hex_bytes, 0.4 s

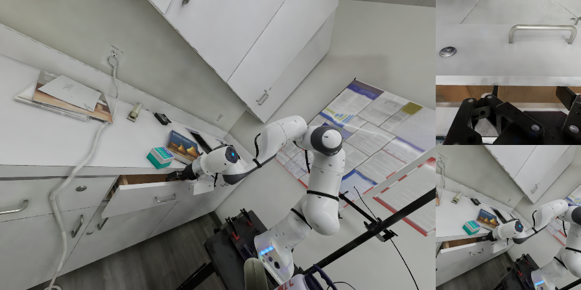R 61 435 573, -30 90 31, -70 2 -72, 88. Camera 374, 20 26 94, 79 -61 0

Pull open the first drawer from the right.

A5A7FF6E780490780D006
